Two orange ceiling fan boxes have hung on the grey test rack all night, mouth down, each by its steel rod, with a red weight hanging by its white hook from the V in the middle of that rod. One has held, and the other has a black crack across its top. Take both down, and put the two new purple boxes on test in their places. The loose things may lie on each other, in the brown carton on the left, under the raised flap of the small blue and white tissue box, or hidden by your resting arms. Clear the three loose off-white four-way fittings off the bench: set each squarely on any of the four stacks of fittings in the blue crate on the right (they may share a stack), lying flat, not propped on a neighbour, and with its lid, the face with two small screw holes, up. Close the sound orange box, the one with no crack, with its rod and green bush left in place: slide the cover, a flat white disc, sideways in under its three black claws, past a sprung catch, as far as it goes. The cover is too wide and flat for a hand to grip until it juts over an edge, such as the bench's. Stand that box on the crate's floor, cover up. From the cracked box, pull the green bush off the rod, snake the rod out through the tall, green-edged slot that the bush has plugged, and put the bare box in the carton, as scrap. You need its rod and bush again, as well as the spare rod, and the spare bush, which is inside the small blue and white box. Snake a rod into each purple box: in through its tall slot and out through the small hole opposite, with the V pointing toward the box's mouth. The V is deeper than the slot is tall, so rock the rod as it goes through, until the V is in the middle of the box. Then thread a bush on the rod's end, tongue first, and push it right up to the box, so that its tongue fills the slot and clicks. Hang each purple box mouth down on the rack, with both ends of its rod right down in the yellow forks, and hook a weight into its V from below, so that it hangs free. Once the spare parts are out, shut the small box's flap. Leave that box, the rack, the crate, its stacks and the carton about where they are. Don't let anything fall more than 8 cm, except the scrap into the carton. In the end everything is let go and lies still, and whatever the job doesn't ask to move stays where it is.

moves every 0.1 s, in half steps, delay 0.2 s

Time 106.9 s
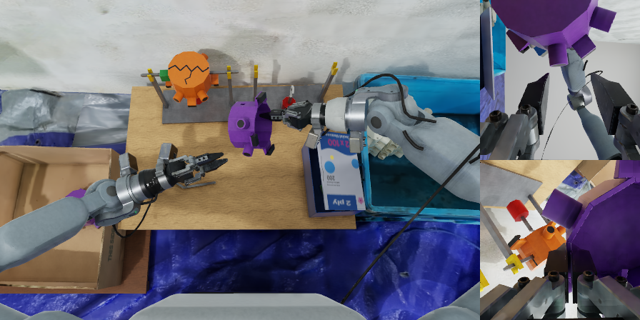C573 R513695338412544520456445429004e630633255 L491682307594482528479402507038e368640237

R520546476470528448497
R500554476470528448497
R490560477470528448497e444478597
R478576476468530446497e414478623
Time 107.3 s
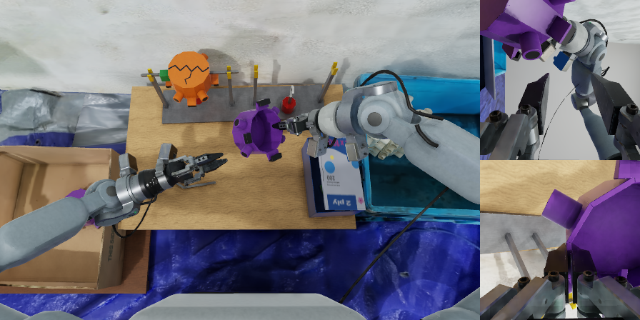C573 R520706335440577523423453456004e629628257 L490682307594482528479402508038e368640237

R470582480468528446497
R461588485470528450497
R453592494472528450497 Le501492510
R462582497479520464497 Le501492510
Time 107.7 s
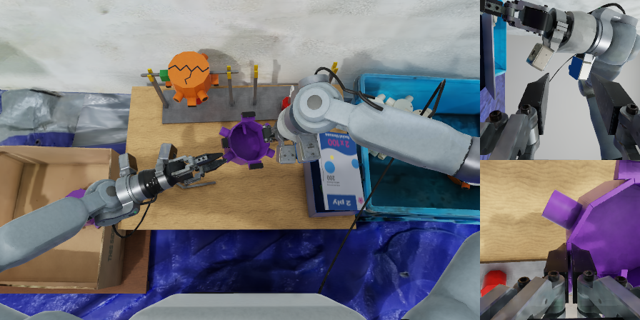C573 R515721329477597511404478484004e611627279 L490682307594482528479402508038e368640237

R476576502488514477497
R502554504493510489497
R504534500496504496497
R508516501e494492504
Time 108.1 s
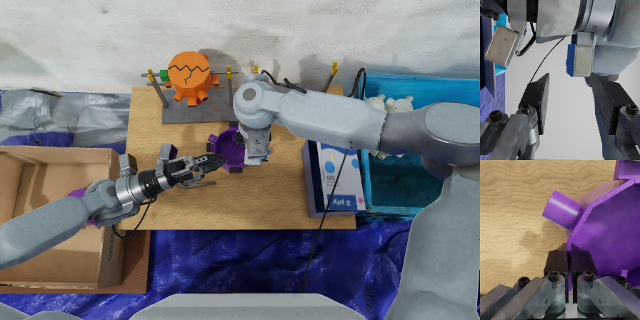C573 R508736328499600500400499498004e588631294 L490682307594482528479402508038e368639238

R504508500e494488504
R504502502
R502502504
R502502502
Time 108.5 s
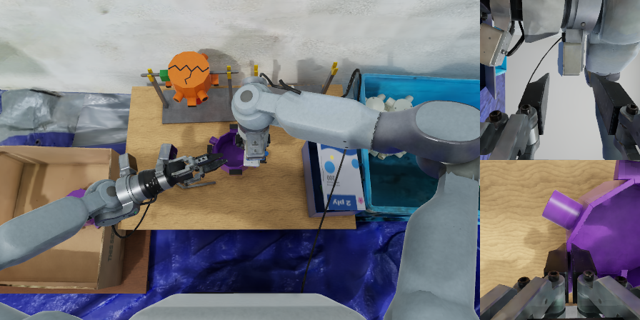C573 R508739328500600499400500499004e586632295 L490683307594482528480402508038e368639238

R504502502
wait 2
R502508502
R502518500
R504534498
R504546494
R504540494
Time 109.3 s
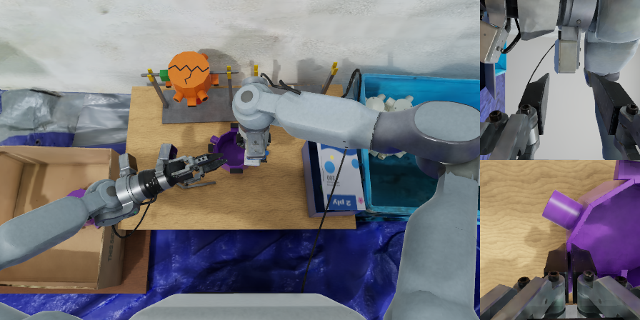C573 R509741329500600499400500499004e586632295 L490682307594482528479402508038e368639238

R502530496
R498514498500498500531
R498506496500498500531
R498502496500500500525
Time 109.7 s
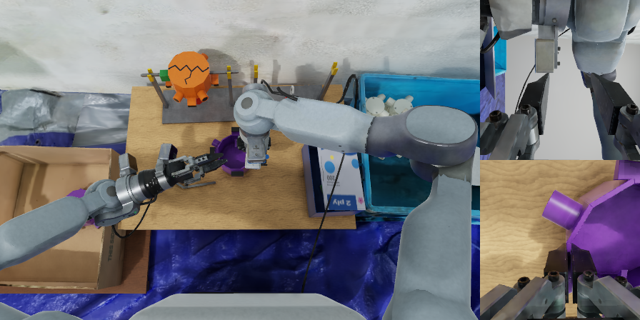C573 R509747329500600499400500499006e584635294 L490682307594482528479402508038e368639238

R500502494500500500508
R500502494
R500502494
R502504498
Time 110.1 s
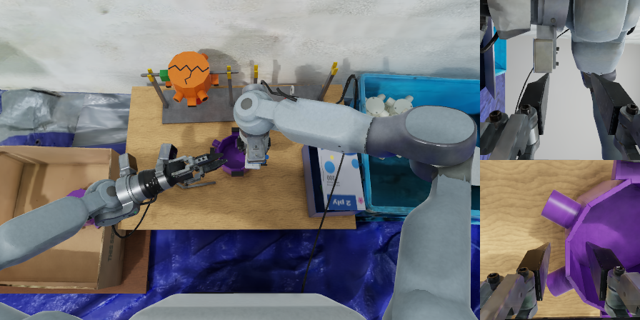C573 R509747329500600500400500499034e584635294 L490682307594482528479402508038e368639238

hold
hold
hold
hold
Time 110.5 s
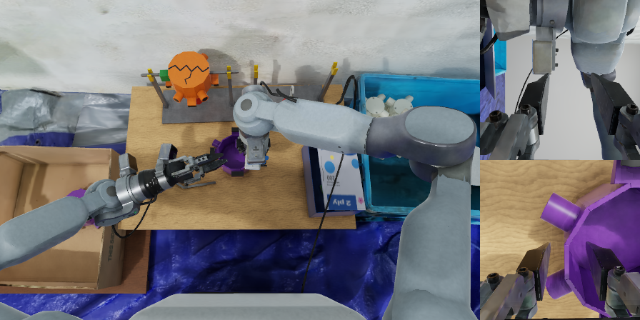C573 R509748328500600499400500499034e584635294 L490682307594482528479402508038e368639238

hold
R500490500
R500480500
R498454502
R496432504
R503420492501510508466
R510418475497520516466
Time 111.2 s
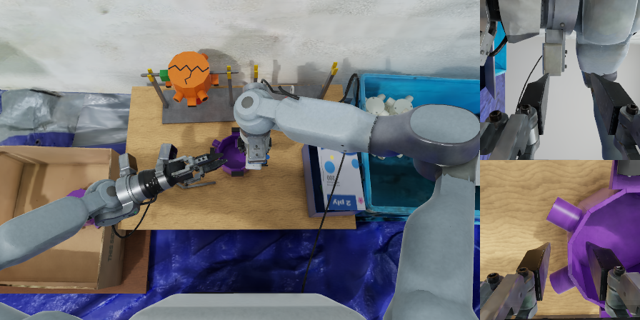C573 R510743327501600499400501499034e587633293 L490682307594482528479402508038e368639238

R529422441494540531477
R538424417493556543500
R548430398492562549500
R541432390492562549500
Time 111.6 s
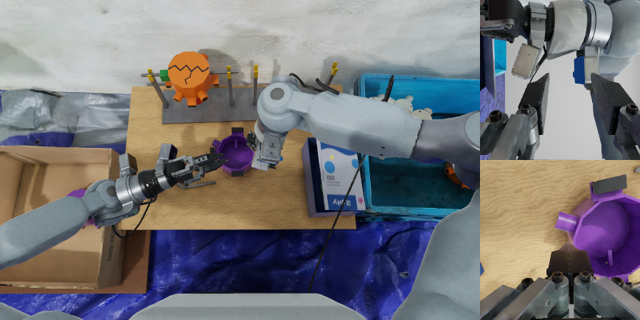C573 R514728320484599498404485523000e604628284 L490682307594482528479402508038e368639238

R543434390490562549500
R543432390490562549500
R548438396490564547500
R546442396490562547500
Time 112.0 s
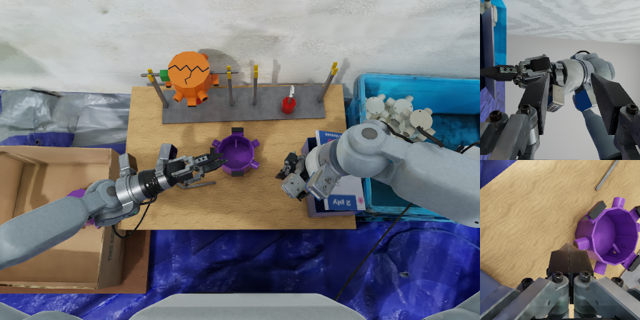C573 R523716303455589506430460560000e632626253 L490682307594482528479402508038e368639238

R550454400488566549500
R553462404486570553500
R558484417484574555500
R559502429484578555500e467408442
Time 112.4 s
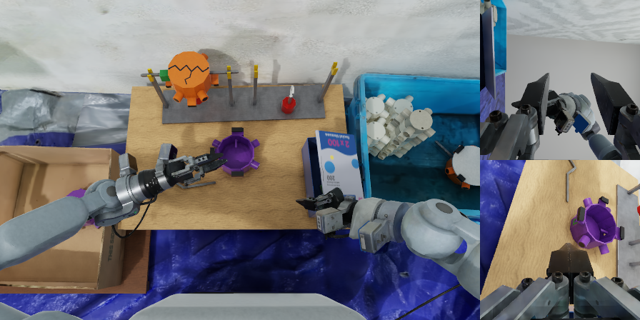C573 R535703283432566533491448585000e641610203 L490682307594482528479402508038e368639238

R558530449484572551500e497462516
R557554461482562548500
R551572488485556543500
R548582500485554539500
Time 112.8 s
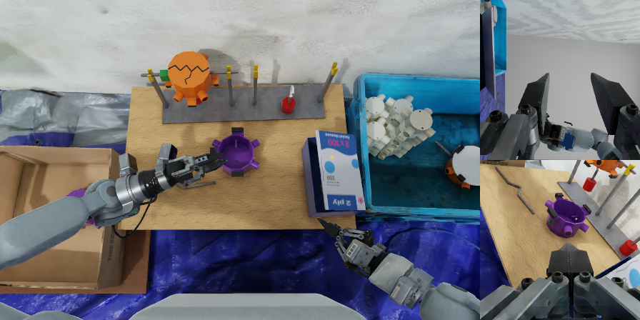C573 R546702273437542565554463576000e637598192 L490682307594482528479402508038e368639238

R541580507489548535500
R535576509491544533500
R522560502492528525500
R512540497495516514500
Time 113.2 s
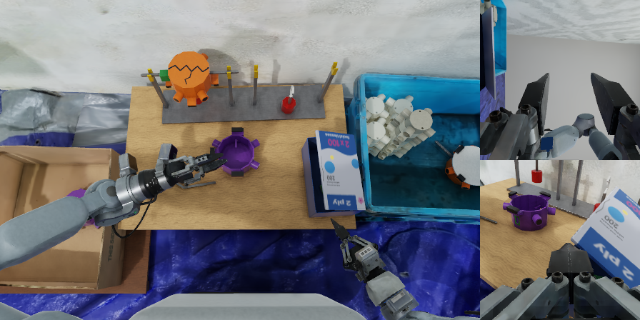C573 R556715276457531585587489549000e642616213 L490682307594482528479402508038e368639238

R508518499498508506500
R496506500e500506498
Re501498492
hold
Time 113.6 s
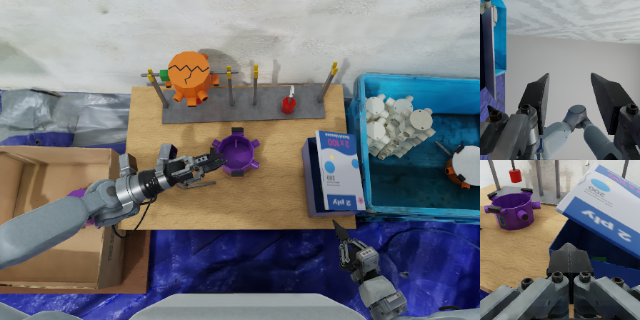C573 R558722275463530588592499539000e641628225 L490682307594482528479402508038e368639238

hold
hold
R499504512
R494506521
R485508535
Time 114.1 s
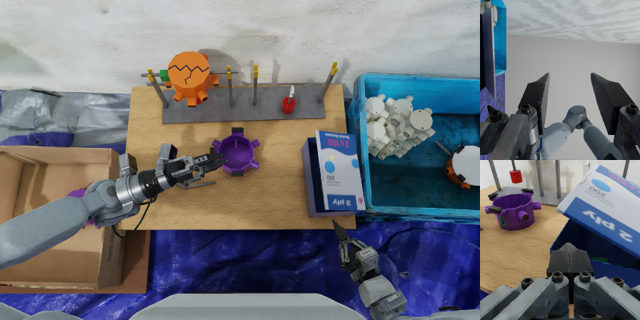C573 R558722276463530588592499539000e641628224 L490682307594482528479402508038e368639238

R481512544
R482508546
R485504539e498508504
R498480524e506480475
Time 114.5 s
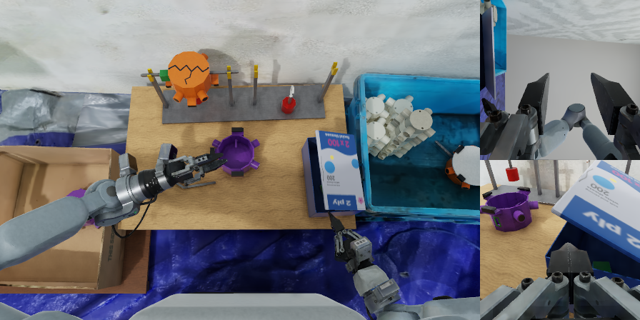C573 R556725282464531588592499539000e640630227 L490682307594482528479402508038e368639238

R513462509
R526446502
R529436506
R539436507
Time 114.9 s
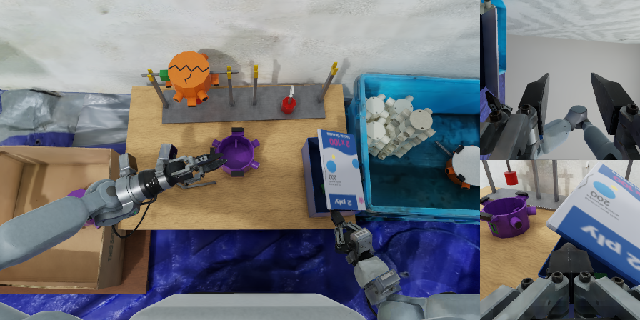C573 R557721286463531588592498539000e641625222 L490682307594482528479402508038e368639238

R543438507
R551444510
R555450510
R561460511
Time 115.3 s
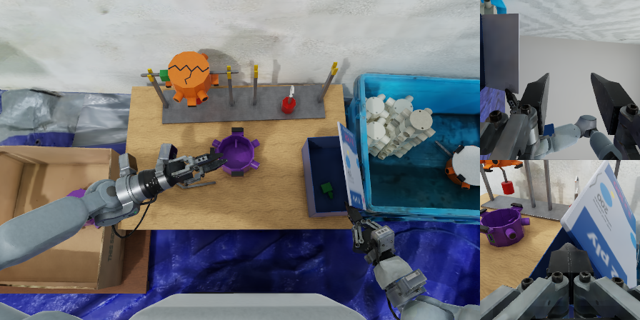C573 R565711286463531587592499539000e641610207 L490682307594482528479402508038e368639238

R565468509
R571482506
R573488508
R575500508
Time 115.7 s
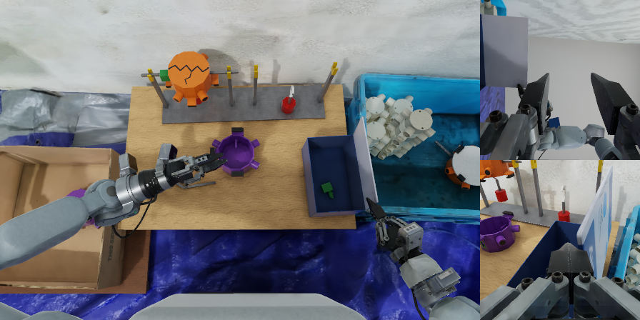C573 R577704286462531587592500540000e638600194 L490682307594482528479402508038e368639238

R575506508
R569514507
R561518505
R543516505
